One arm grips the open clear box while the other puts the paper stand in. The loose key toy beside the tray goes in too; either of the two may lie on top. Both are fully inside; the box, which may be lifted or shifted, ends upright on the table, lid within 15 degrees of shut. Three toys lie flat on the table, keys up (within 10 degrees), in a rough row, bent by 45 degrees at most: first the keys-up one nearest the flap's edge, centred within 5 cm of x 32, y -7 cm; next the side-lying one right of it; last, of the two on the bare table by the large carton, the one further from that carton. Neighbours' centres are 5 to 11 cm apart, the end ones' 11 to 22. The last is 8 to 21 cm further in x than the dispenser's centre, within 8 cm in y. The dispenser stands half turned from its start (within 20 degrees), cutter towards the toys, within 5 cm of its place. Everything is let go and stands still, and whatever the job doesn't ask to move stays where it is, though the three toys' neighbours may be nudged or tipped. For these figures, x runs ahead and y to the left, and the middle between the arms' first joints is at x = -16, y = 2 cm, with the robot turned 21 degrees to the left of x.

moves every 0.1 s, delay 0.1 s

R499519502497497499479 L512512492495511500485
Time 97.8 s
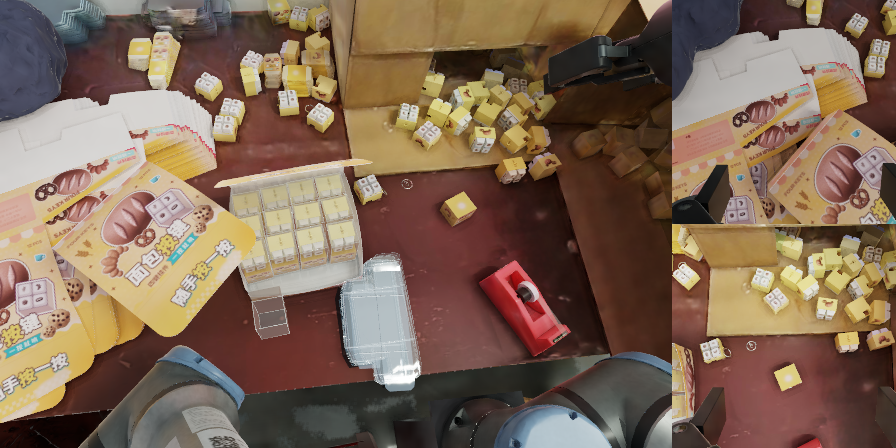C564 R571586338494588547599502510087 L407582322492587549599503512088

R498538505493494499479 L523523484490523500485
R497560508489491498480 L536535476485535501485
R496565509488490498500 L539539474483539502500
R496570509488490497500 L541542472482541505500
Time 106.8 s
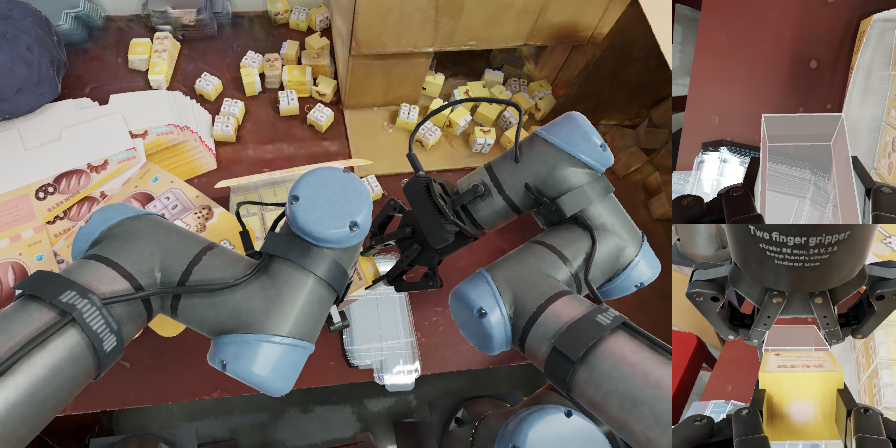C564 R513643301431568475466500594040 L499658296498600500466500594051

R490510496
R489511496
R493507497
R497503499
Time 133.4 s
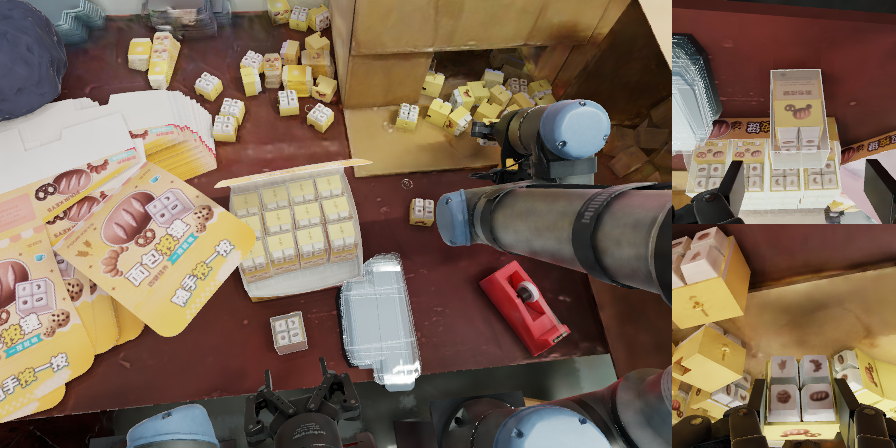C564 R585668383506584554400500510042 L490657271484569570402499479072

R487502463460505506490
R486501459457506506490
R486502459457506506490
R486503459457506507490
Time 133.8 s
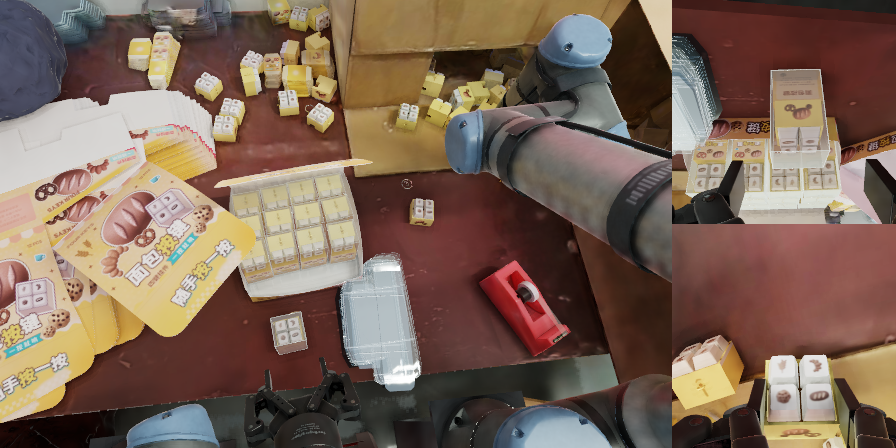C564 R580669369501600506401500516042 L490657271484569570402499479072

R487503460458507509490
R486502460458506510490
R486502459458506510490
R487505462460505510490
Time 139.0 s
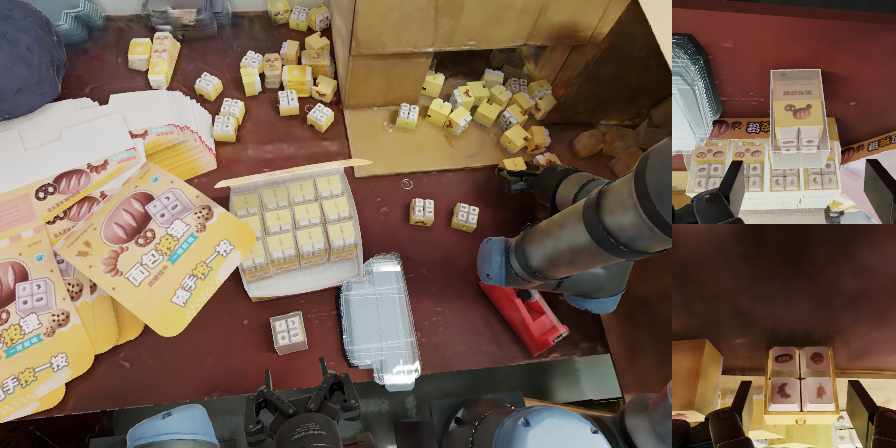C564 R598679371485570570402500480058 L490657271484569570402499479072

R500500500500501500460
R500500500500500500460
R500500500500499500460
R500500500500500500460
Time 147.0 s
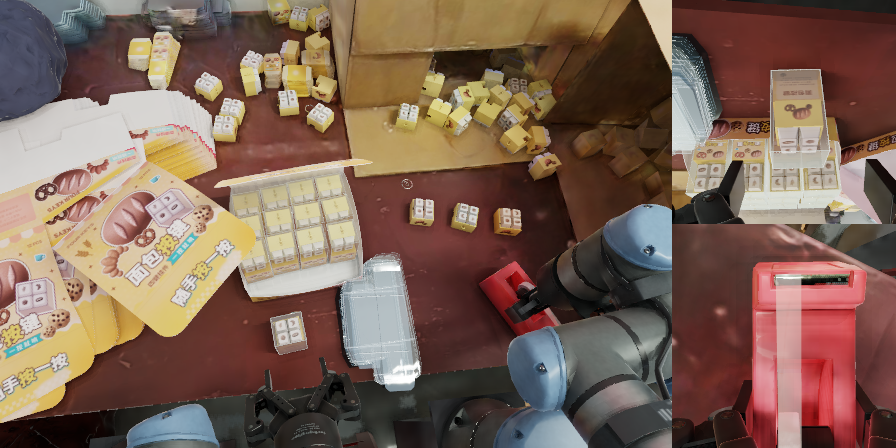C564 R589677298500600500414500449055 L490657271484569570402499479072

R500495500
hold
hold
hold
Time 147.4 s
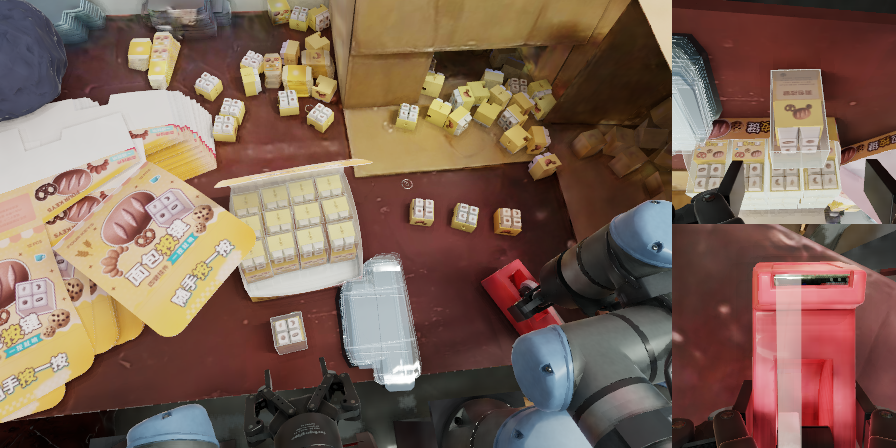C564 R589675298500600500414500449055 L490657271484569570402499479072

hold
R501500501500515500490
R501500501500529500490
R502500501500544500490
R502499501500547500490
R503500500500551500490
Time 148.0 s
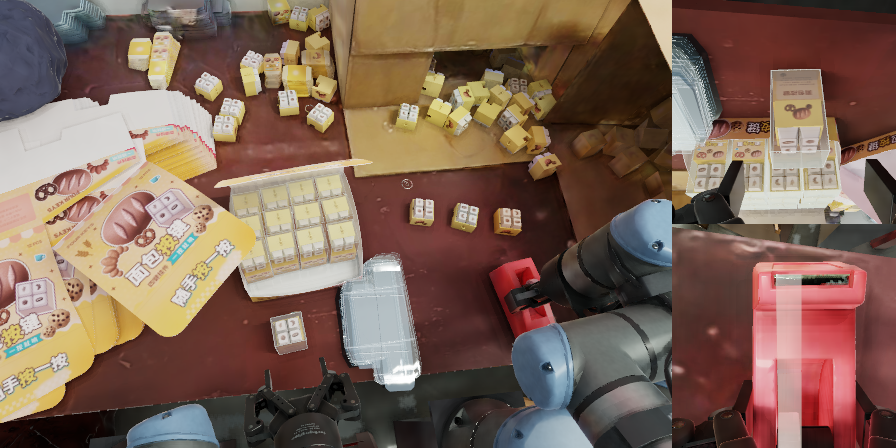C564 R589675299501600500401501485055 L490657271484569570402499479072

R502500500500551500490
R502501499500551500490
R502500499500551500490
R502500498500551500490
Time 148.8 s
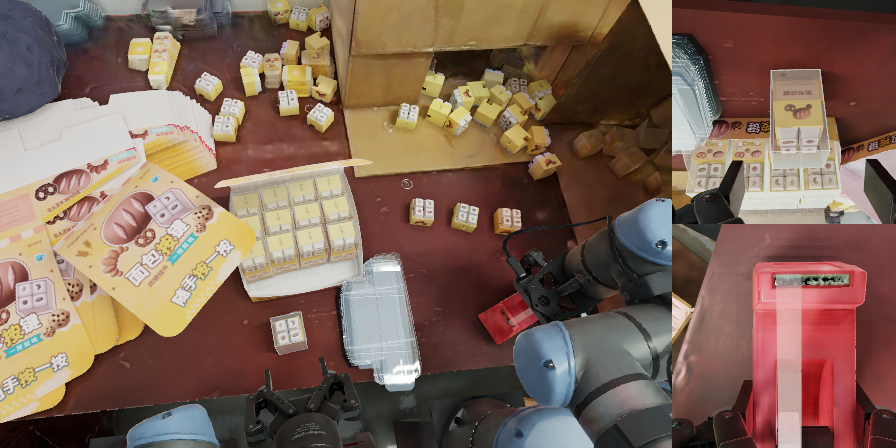C564 R590675298501600500460500591055 L490657271484569570402499479072

R501501497500551500490
R500500497500551500490
R500501497500551500490
R499501497500551500490
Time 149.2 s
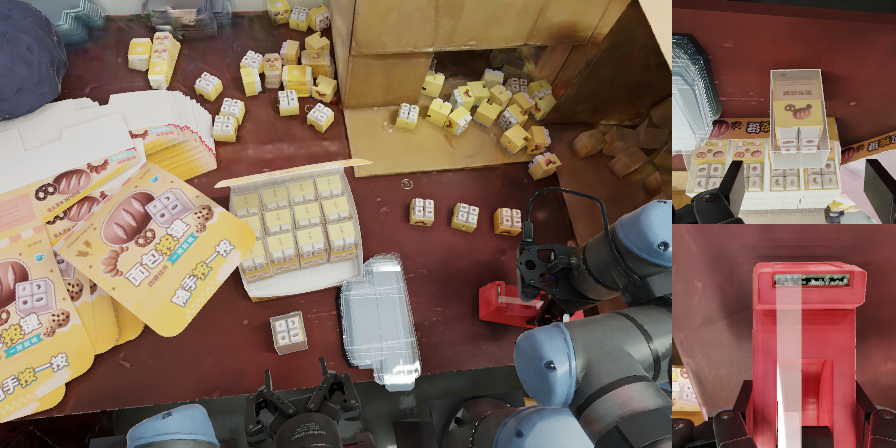C564 R591675297500600500524500597055 L490657271484569570402499479072

R499501497500551500490
R498500498500546500490
R499501498500540500490
R499506498500525500490
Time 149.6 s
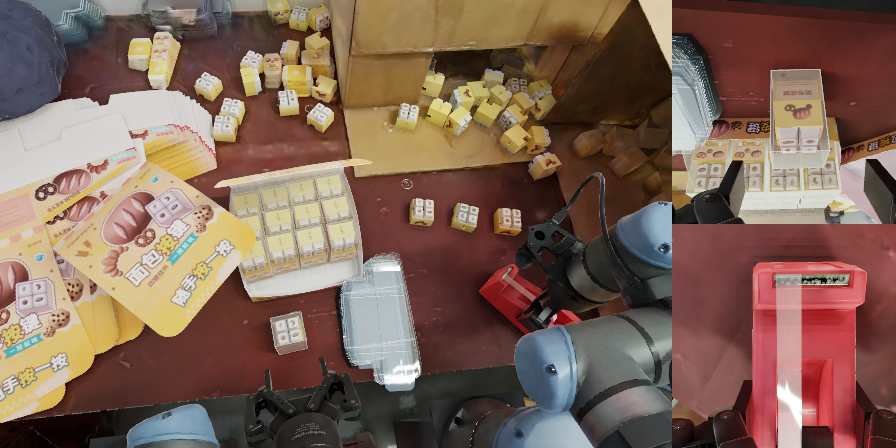C564 R590675296500600500576500565055 L490657271484569570402499479072

R500511499500514500490
R500510499500504500490
R500505500
hold
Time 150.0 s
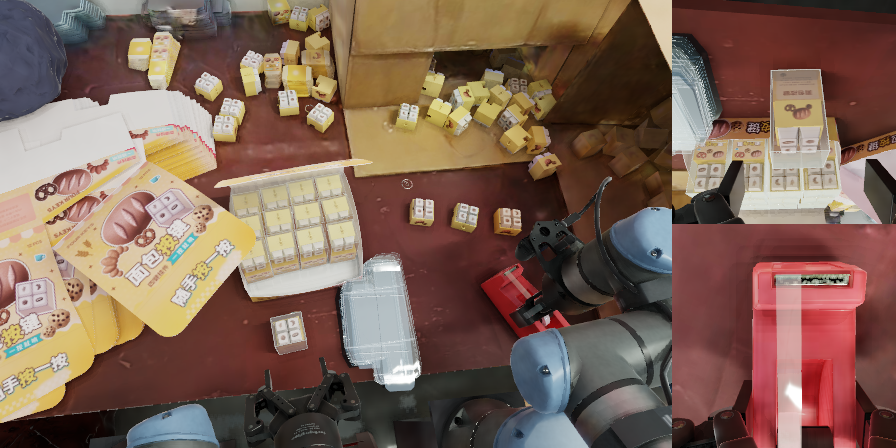C564 R590677296500600500586500551055 L490657271484569570402499479072

hold
hold
R500500500500500500525
R500500499500500500525
R500500499500500500525
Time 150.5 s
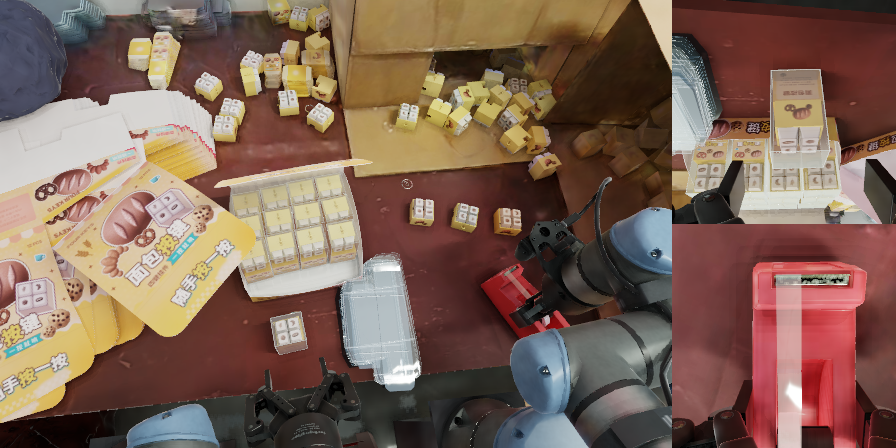C564 R590677296500600500586500551059 L490657271484569570402499479072

R500500499500500500517
R500484499
R500468499
R500449501
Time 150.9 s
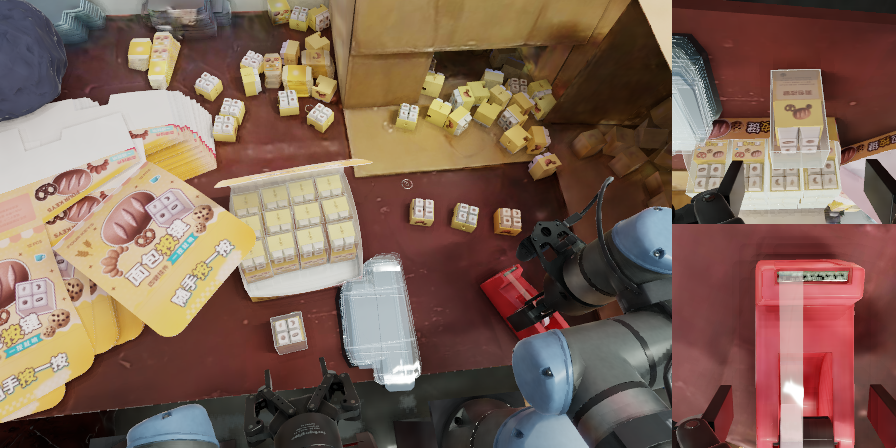C564 R590674296500600500586500551080 L490657271484569570402499479072

R500444500
R500438501
R500437500
R500442500
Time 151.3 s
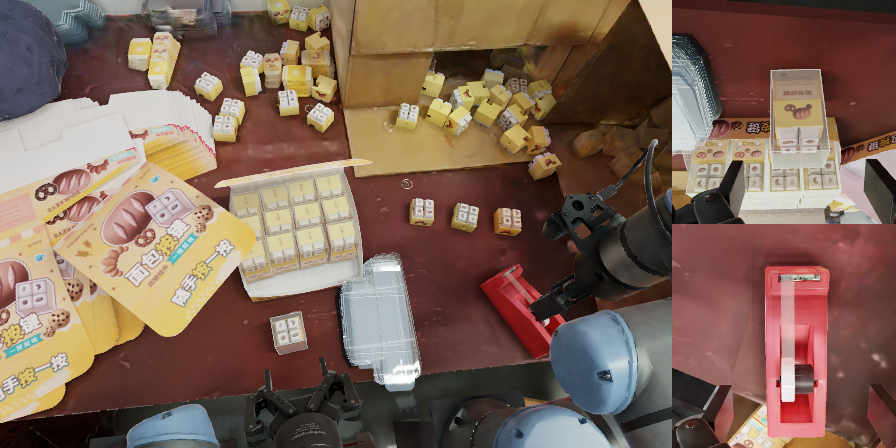C564 R590654296500600500586500551080 L490657271484569570402499479072

R500447500
R500469500
R500487500
hold
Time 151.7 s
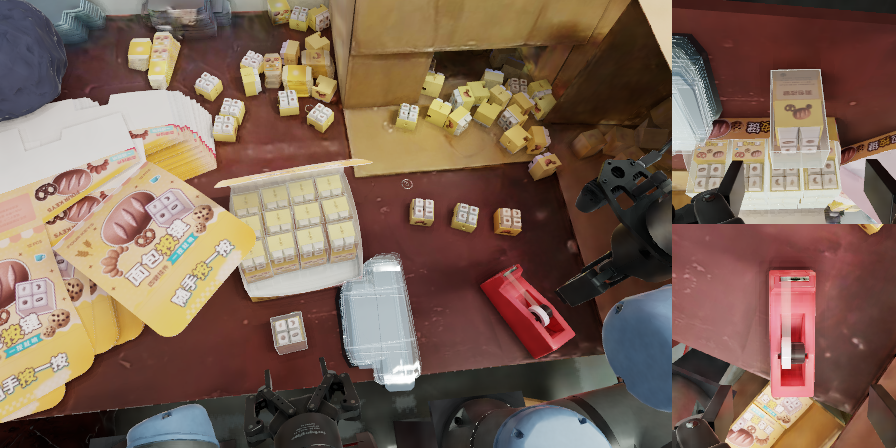C564 R590637296500600500586500551080 L490657271484569570402499479072

hold
hold
hold
hold
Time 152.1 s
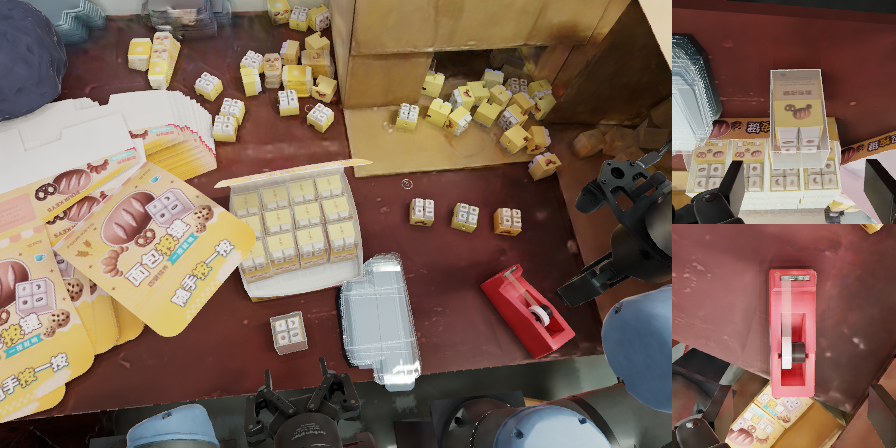C564 R590638296500600500586500551080 L490657271484569570402499479072

hold
hold
hold
hold
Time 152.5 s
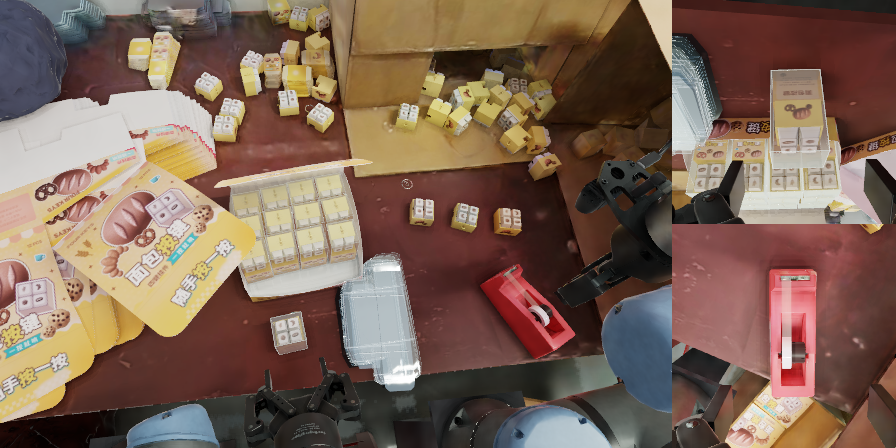C564 R590638296500600500586500551080 L490657271484569570402499479072

hold
hold
hold
hold
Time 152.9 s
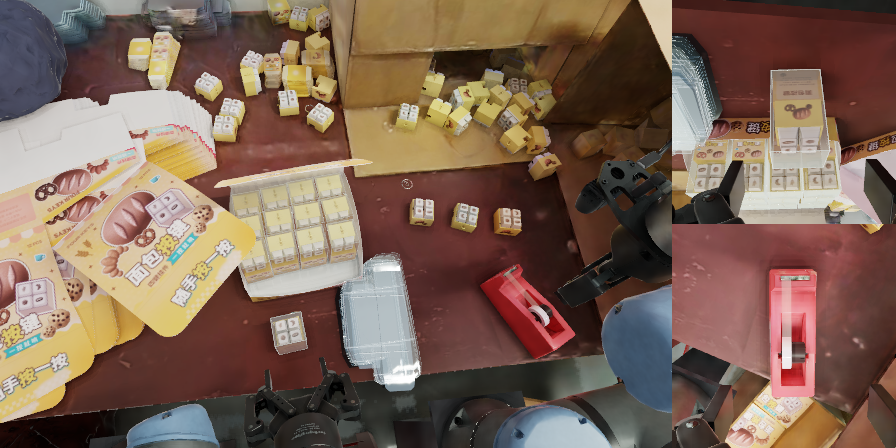C564 R590638296500600500586500551080 L490657271484569570402499479072

done
